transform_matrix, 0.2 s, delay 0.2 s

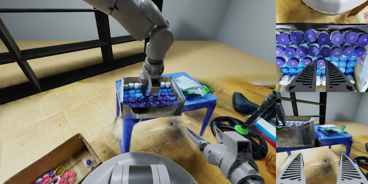R 334 -275 535, 93 -4 -37, -2 -100 4, 118. L 523 -48 588, 34 2 -94, -5 100 0, 27. Base. Camera 42 22 970, 79 -3 -61, -2 -100 2
right matrix: 0.374 -0.024 0.927 0.334 0.027 -0.999 -0.037 -0.275 0.927 0.039 -0.373 0.535; gripper: 0.118
left matrix: -0.940 -0.054 0.336 0.523 -0.052 0.999 0.018 -0.048 -0.337 -0.001 -0.942 0.588; gripper: 0.027
base: 0.000 0.000 0.000

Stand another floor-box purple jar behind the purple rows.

left matrix: -0.940 -0.054 0.336 0.522 -0.052 0.999 0.018 -0.048 -0.337 -0.001 -0.942 0.588; gripper: 0.043
